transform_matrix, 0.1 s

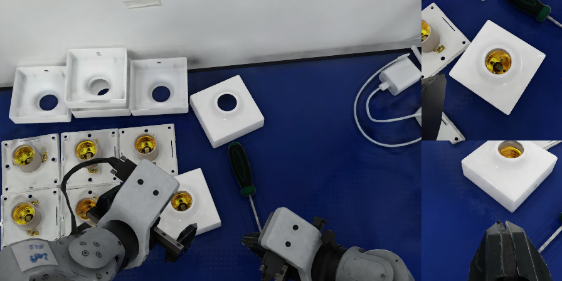R 234 -37 69, 45 69 -56, 84 -55 0, 0. L 280 66 103, 51 -44 -74, -67 -74 -1, 80. Camera 107 28 727, 38 -4 -92, -12 -99 0
right matrix: 0.311 0.837 0.451 0.234 0.471 -0.548 0.692 -0.037 0.825 -0.003 -0.564 0.069; gripper: 0.000
left matrix: 0.544 -0.670 0.506 0.280 -0.502 -0.743 -0.443 0.066 0.672 -0.013 -0.740 0.103; gripper: 0.080

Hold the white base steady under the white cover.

done
